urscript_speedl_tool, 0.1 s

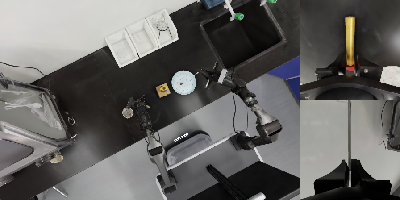R 283 899 251, -91 -1 41, -41 -1 -91, 2. L -70 1219 84, -9 96 26, -38 20 -90, 14. Camera 1237, 0 100 9, 100 0 0

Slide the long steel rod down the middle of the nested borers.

speedl(in_tool([0.000, 0.000, 0.000, 0.00, 0.00, 0.00]), a=5) # right
rq_move(255) # right
speedl(in_tool([-0.006, -0.011, -0.092, 0.21, -0.18, 0.01]), a=5) # left
rq_move(255) # left
